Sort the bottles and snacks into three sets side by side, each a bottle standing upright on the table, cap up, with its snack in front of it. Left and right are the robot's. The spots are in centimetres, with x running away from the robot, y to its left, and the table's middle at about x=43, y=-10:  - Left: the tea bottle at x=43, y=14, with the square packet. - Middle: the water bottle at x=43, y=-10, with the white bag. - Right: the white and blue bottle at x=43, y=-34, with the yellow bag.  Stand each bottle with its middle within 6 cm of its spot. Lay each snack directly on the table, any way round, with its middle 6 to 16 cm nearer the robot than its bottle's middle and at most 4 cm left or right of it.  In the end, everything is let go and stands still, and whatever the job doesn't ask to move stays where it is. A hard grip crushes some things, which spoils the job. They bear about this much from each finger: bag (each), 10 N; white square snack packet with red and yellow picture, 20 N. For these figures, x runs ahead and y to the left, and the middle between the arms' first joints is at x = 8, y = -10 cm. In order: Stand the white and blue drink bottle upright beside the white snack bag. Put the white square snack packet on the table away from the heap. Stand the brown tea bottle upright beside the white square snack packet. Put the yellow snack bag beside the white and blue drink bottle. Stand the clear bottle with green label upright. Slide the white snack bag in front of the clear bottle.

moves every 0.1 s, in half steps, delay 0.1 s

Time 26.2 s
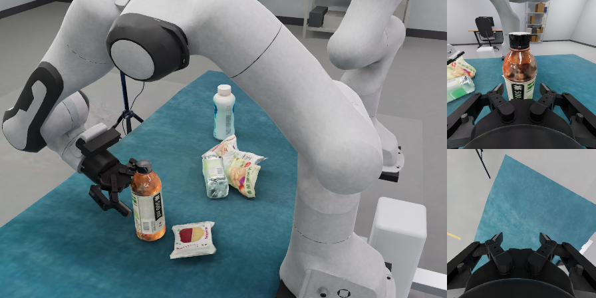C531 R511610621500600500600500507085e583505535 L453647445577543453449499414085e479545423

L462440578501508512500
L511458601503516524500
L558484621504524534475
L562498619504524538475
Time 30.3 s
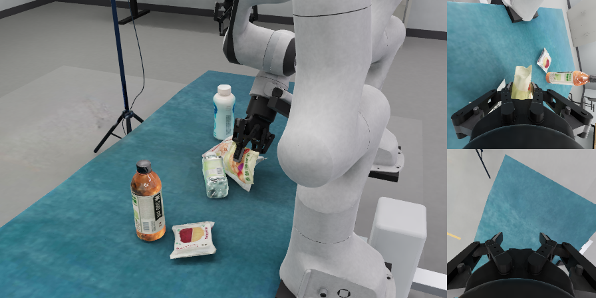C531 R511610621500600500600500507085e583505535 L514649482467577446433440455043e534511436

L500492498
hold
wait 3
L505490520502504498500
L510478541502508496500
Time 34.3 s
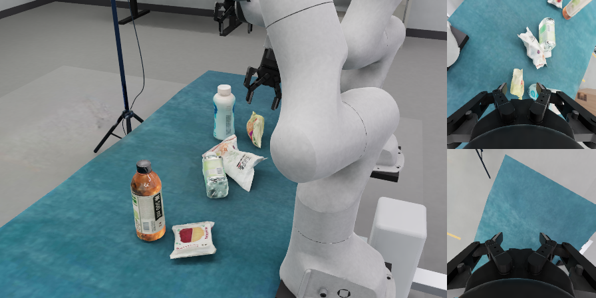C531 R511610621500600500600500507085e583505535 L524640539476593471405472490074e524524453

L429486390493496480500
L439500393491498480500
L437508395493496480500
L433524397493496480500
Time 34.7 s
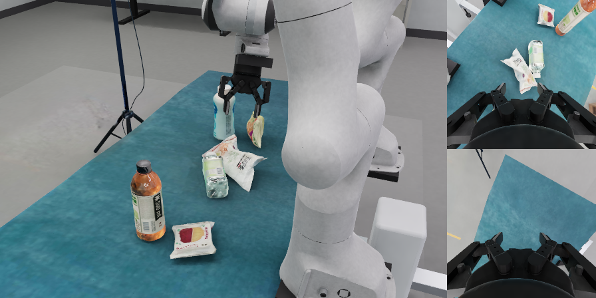C531 R511610621500600500600500507085e583505535 L509639516491593465402486488074e523515439

L435534399493496482500
L444540409493496484500
L450538421493498486500
L465528446495498490500
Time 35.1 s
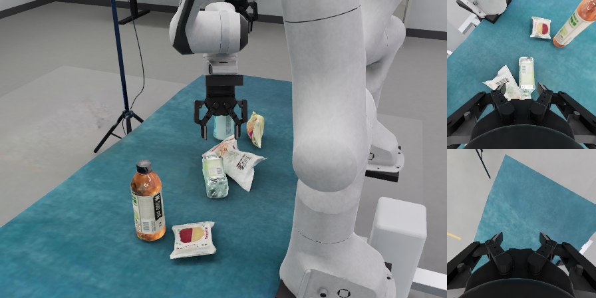C531 R511610621500600500600500507085e583505535 L497646497503591459401497486074e521513433

L476522463496498492500
L489510485
L494502496
hold
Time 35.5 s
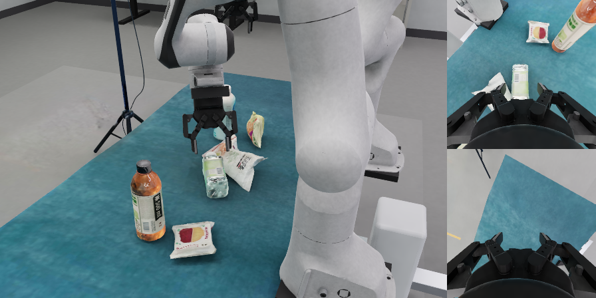C531 R511610621500600500600500507085e583505535 L494649492507590458401501485074e519514432

hold
hold
hold
L502518492500502502500
L509538484500504502500
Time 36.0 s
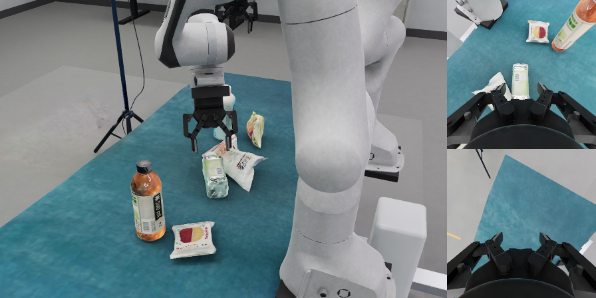C531 R511610621500600500600500507085e583505535 L494650492506590458401500486074e517515433

L509560486
L504568496
L498560502
L498550502
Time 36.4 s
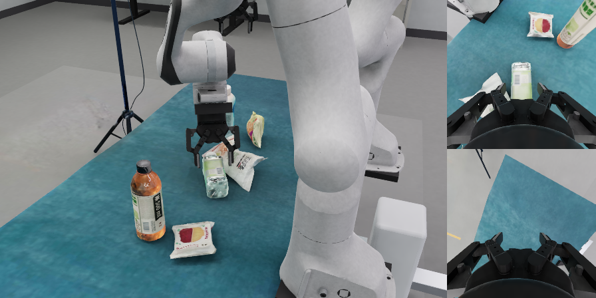C531 R511610621500600500600500507085e583505535 L495662490506590458401500487074e512518435

L498534502
L498528504
L500516502500500500460
L500506502502500500460
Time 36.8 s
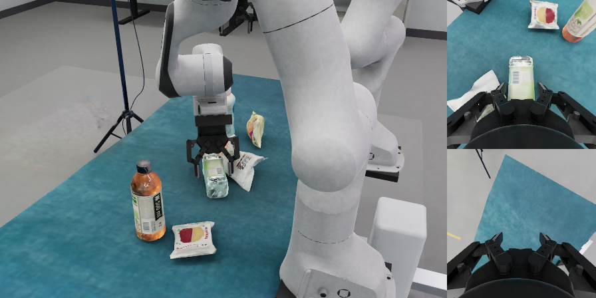C531 R511610621500600500600500507085e583505535 L495668490506590458401500487065e508522438

L498500502502500500460
L500500500500500500460
L500474498500500500460
L500446498500500500460
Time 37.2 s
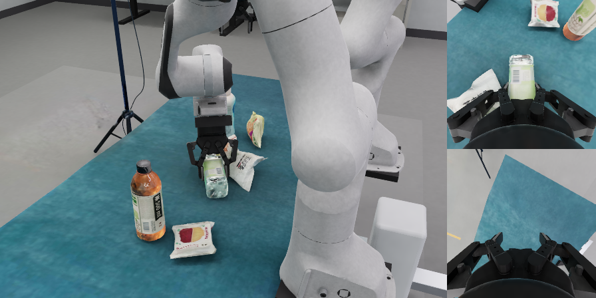C531 R511610621500600500600500507085e583505535 L495666490505591458401500487052e511520436

L500428500500502500460
L502432498
L506468498
L502492498
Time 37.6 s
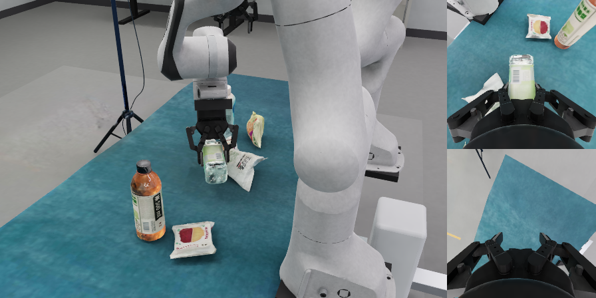C531 R511610621500600500600500507085e583505535 L495655490505591458401499488052e516516434

hold
hold
L500496504
L500496502
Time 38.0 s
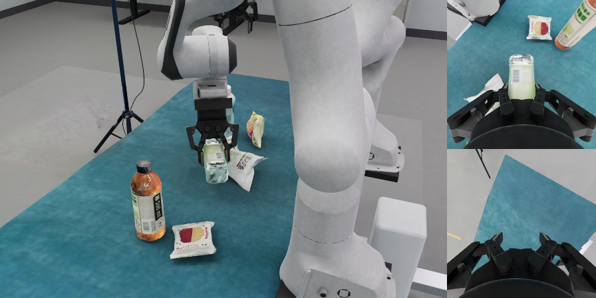C531 R511610621500600500600500507085e583505535 L495656490505591458401500488052e516515433

hold
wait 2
L496496494500490508490
L493494488497482516490
L485490479497474528490
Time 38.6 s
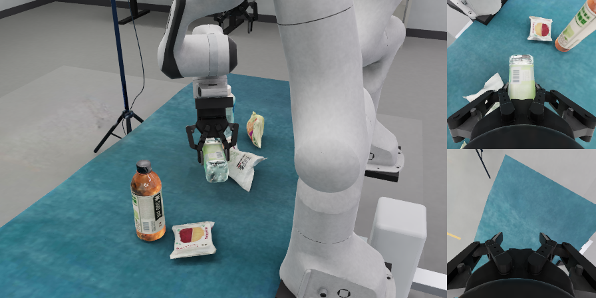C531 R511610621500600500600500507085e583505535 L494655489503590458402495481052e518514433

L479488475496466536490
L477486471496462542490
L478486469494460544490
L478488469494460544490
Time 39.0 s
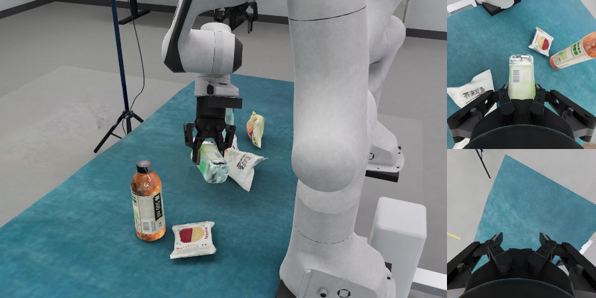C531 R511610621500600500600500507085e583505535 L490651482489587452420464452052e524512432

L477488473494460542490
L477488475494458542490
L479488479494458544490
L481490487494460544490
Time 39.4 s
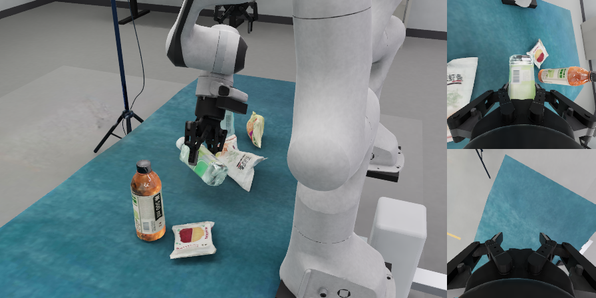C531 R511610621500600500600500507085e583505535 L486648477480581445449443435052e525512432

L483492489494460542490
L482494491494460542490
L482494495494460542490
L486494499494460544490
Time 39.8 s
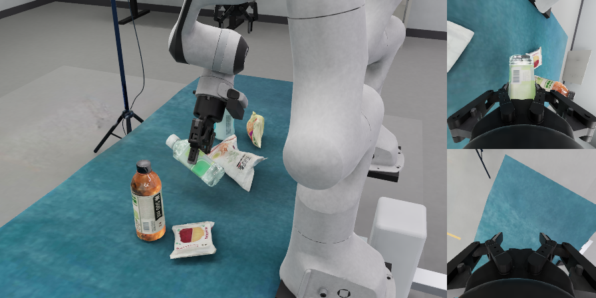C531 R511610621500600500600500507085e583505535 L483646474475571435490431428052e523514436

L486494503494458542490
L488496507492458542490
L488498509492458542490
L491500516492458542490
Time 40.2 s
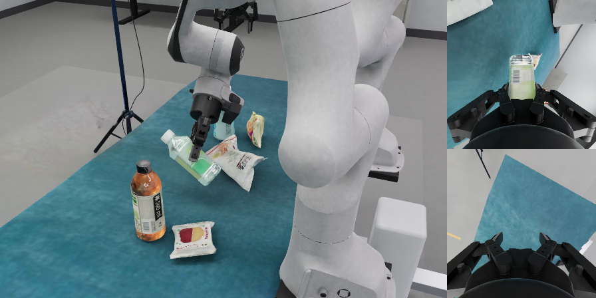C531 R511610621500600500600500507085e583505535 L481645475477559423539433437052e517521444

L493500518494458542490
L495498522494458542490
L495500524494458542490
L499502528492458542490
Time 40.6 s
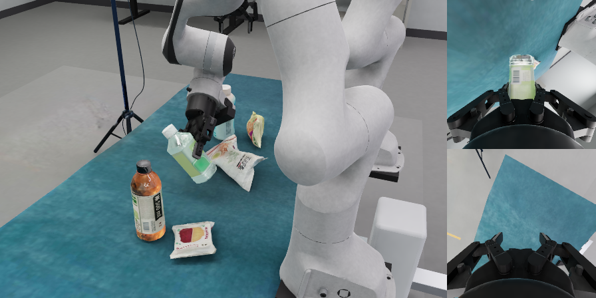C531 R511610621500600500600500507085e583505535 L480645479485552416571446454052e513528452

L498504532492458542490
L500506536492458540490
L500506538494458540490
L498504538492458542490
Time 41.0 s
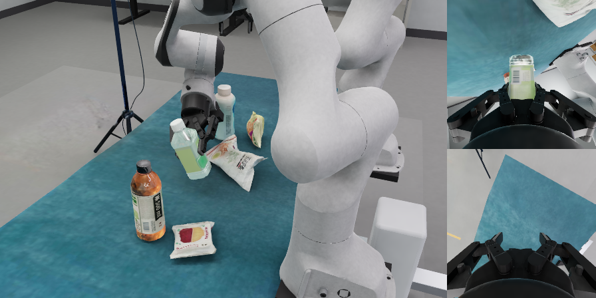C531 R511610621500600500600500507085e583505535 L480646486499545410596474486052e510538461

L500506538492458542490
L502514534492462536490
L500520530494468532490
L497526514495482518490
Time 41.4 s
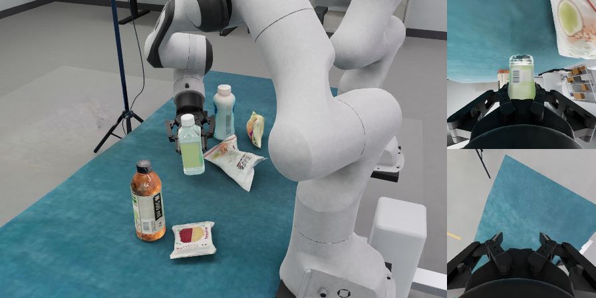C531 R511610621500600500600500507085e583505535 L481649493511542410599498512052e509547467

L498530506498494506490
L500528498
L498522500
L498516500
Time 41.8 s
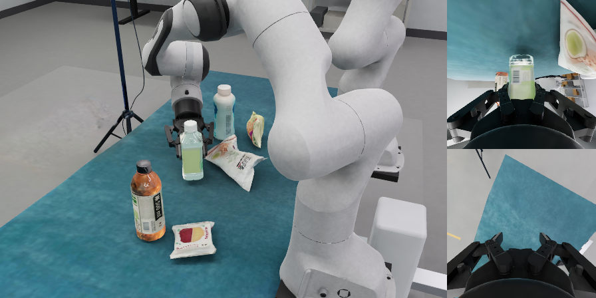C531 R511610621500600500600500507085e583505535 L481653493512542410599499513052e508551469

L498518500
L498514498
L498508498
L496500500500500502533
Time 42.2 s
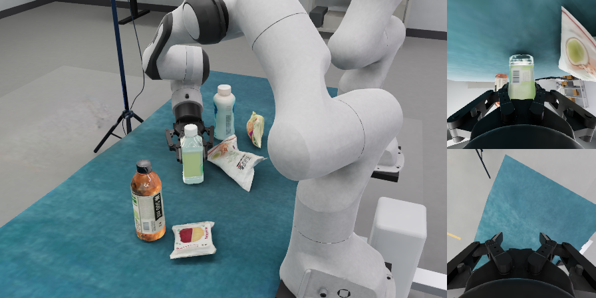C531 R511610621500600500600500507085e583505535 L481655493512542410599499513052e508552470

L498500500500500502533
L498500498498500502533
L498504500500500500524
L500506500500500500515
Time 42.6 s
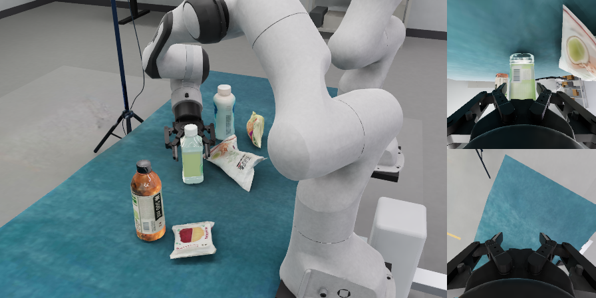C531 R511610621500600500600500507085e583505535 L481655493512542410599500513080e508552470

L498504500500500500506
hold
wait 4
L499490522
L496480542
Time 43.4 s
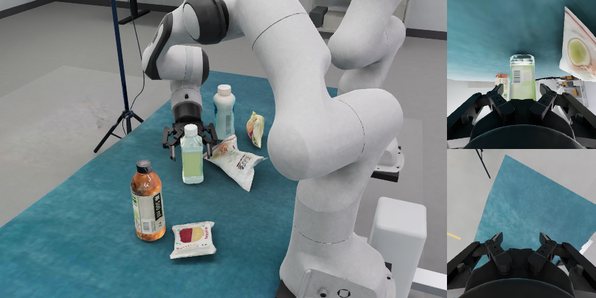C531 R511610621500600500600500507085e583505535 L480654495512542410599500513085e509555472

L492458574
L490444588
L511418565512492505500
L534402534521484511500
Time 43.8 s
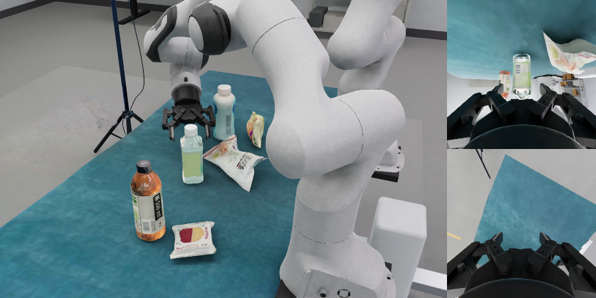C531 R511610621500600500600500507085e583505535 L480644510512544411599501514085e512553471

L566406497539472518493
L581426486549466522493
L597484479551464523500
L597516477549466522500
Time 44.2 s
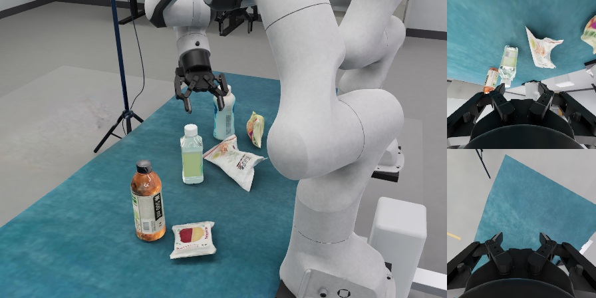C531 R511610621500600500600500507085e583505535 L497629510522575437591507541078e521527454

L593564485549466522500
L587586482549466524500
L571594484541472520500
L561592489533478516500
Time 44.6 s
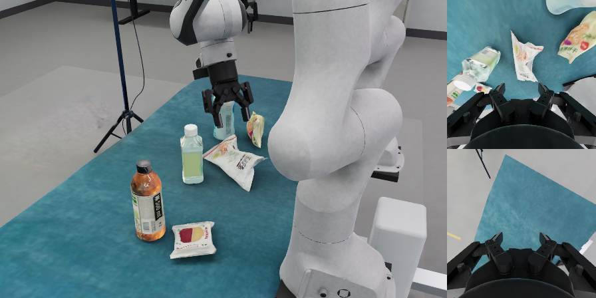C531 R511610621500600500600500507085e583505535 L513645507519593469579504561078e531513440

L540566496523484511500
L528546497518488509500
L512516497508494504500
L504502498
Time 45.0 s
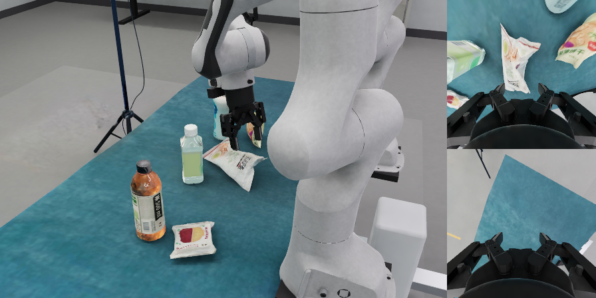C531 R511610621500600500600500507085e583505535 L518654507516597480574502567078e534512437

hold
hold
hold
hold
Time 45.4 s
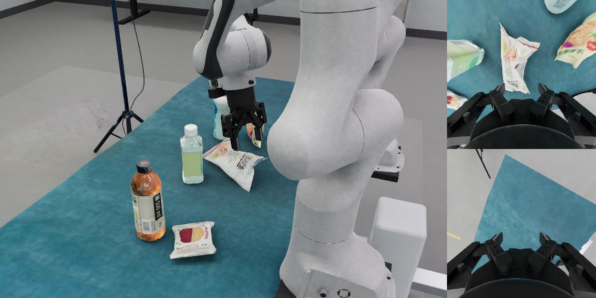C531 R511610621500600500600500507085e583505535 L518653507516596479574502567078e533512438

L492516494
L486534491500502500500
L481554489
L479562489
L482550491
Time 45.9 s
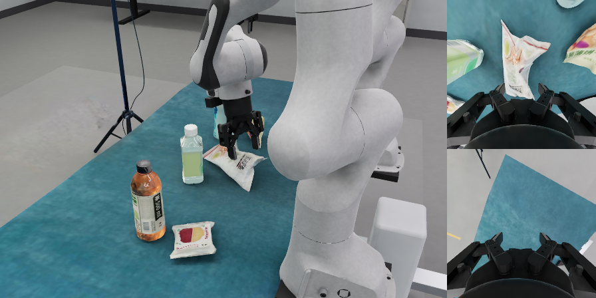C531 R511610621500600500600500507085e583505535 L515662505516596479575502566078e530514441

L484540491
L488528495
L490526496
L494516498500502500492
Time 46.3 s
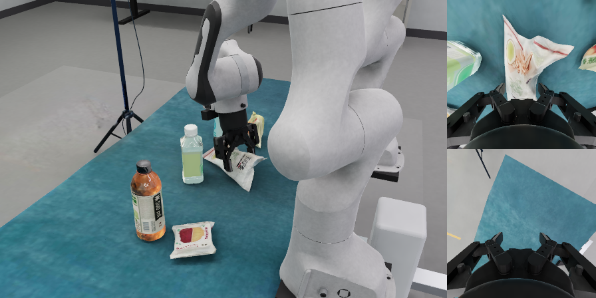C531 R511610621500600500600500507085e583505535 L513669503516596479575502566077e526517445

L496506500500502500492
L498500502500500500495
hold
hold
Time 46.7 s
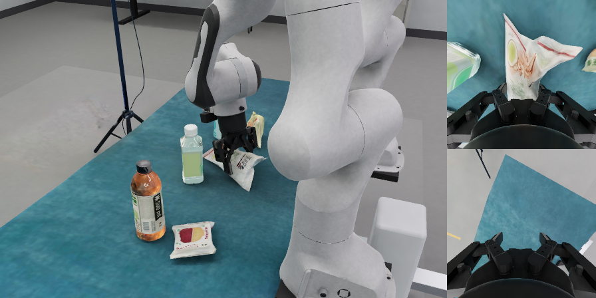C531 R511610621500600500600500507085e583505535 L513669503516596479575502566070e526517445

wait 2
L497500484500508500500
L494500470500518500500
L490498453500522502500
L490498451502524502500
L493500450502526500500
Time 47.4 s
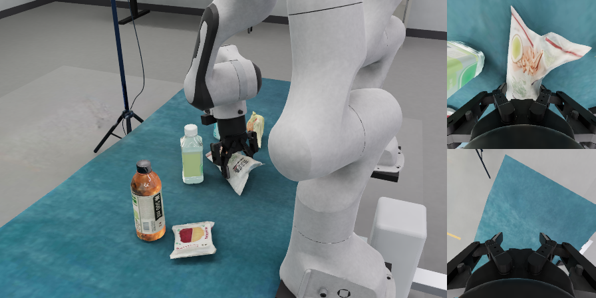C531 R511610621500600500600500507085e583505535 L511669495513596477584502554070e527516443

L491500449502524500500
L489500449500524500500
L490500451500524500500
L490500451502526500500
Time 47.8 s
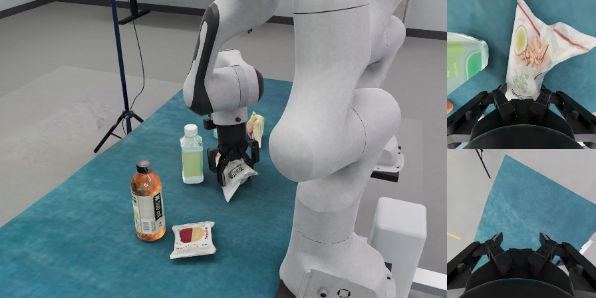C531 R511610621500600500600500507085e583505535 L510669485509596474593501538070e528513438

L490500451502526502500
L492498456500520502500
L494498466500516500500
L495500484502510500500
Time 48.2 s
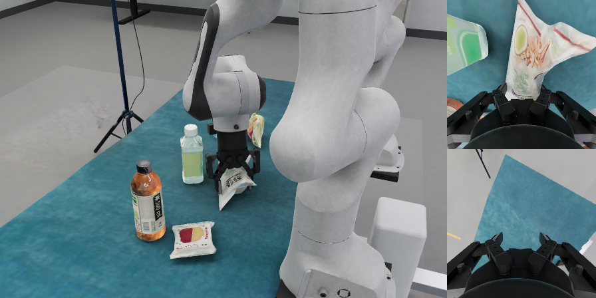C531 R511610621500600500600500507085e583505535 L508669476504596474598502522070e530512435

L496502492
L500500500500500500515
L502500500500500500515
L502500500500500500511
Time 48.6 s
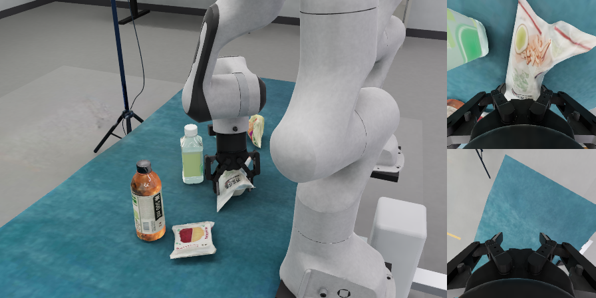C531 R511610621500600500600500507085e583505535 L508669476504596474598502521084e530511434

hold
hold
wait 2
L500482506
L500464510
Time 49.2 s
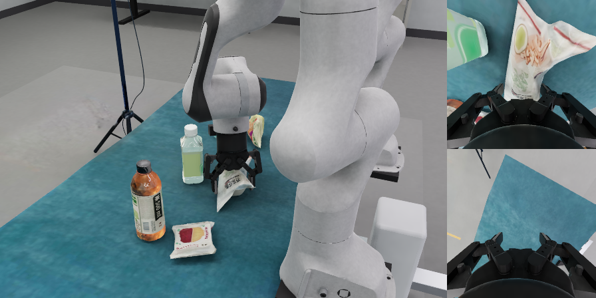C531 R511610621500600500600500507085e583505535 L508668476504597474598502521085e532510432

L497448512
L500446510
L500446508
L502442508
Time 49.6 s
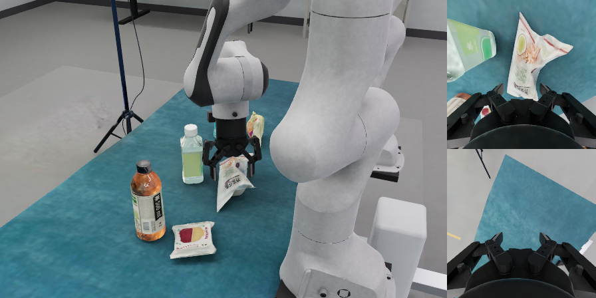C531 R511610621500600500600500507085e583505535 L507658479504597474598502521085e537508426

L500446506
L502456502
L502480500
L502494500
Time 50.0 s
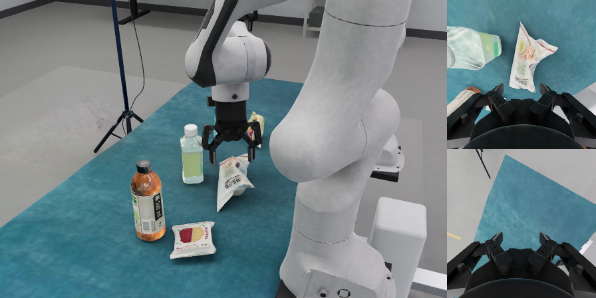C531 R511610621500600500600500507085e583505535 L507649479504597474598502521085e543506421

hold
hold
hold
hold
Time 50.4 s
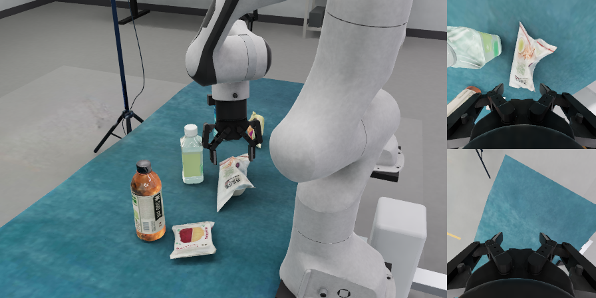C531 R511610621500600500600500507085e583505535 L507650479504597474598502521085e543506420

hold
hold
hold
hold
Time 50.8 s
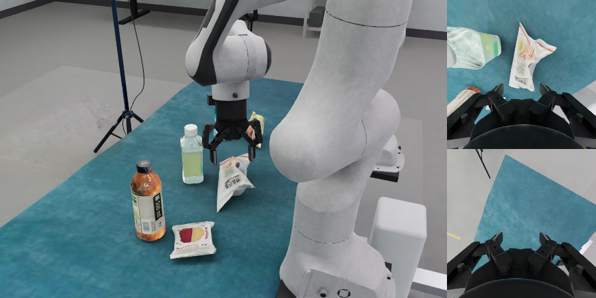C531 R511610621500600500600500507085e583505535 L507650479504597474598502521085e543506420

hold
hold
hold
hold
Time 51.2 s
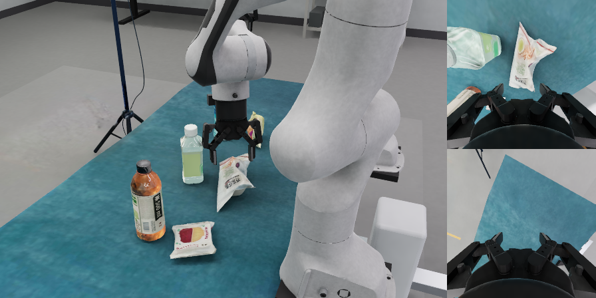C531 R511610621500600500600500507085e583505535 L507650479504597474598502521085e543506420

done
